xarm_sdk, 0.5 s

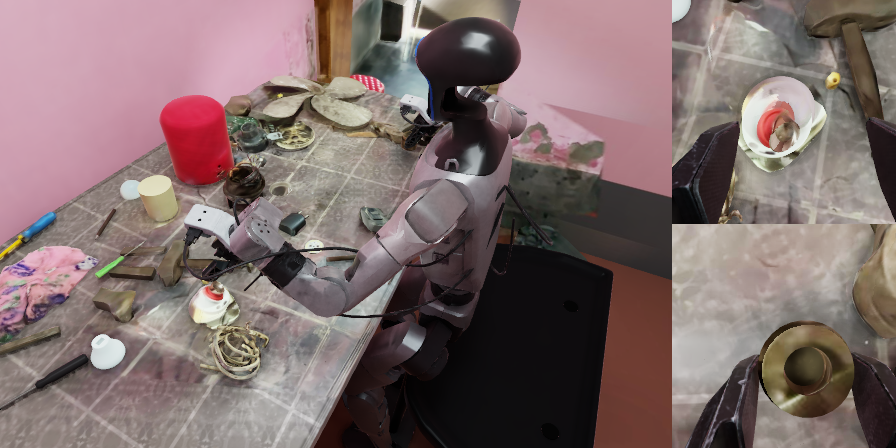R 198 -390 55, 51 2 -86, 0 -100 -2, 44. L 350 254 131, 61 11 -78, 22 -97 3, 63. Camera -98 658 769, 32 -65 -69, -89 -45 0
right.set_servo_cartesian([198.2, -390.1, 55.0, -178.9, -30.4, -0.3])
right.set_gripper_position(451)
left.set_servo_cartesian([350.2, 254.2, 131.1, 177.5, -38.4, 14.4])
left.set_gripper_position(653)

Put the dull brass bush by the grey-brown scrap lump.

right.set_servo_cartesian([196.4, -392.1, 50.4, -179.8, -30.0, -0.1])
right.set_gripper_position(0)
left.set_servo_cartesian([350.2, 254.3, 131.1, 177.4, -38.4, 14.5])
left.set_gripper_position(666)
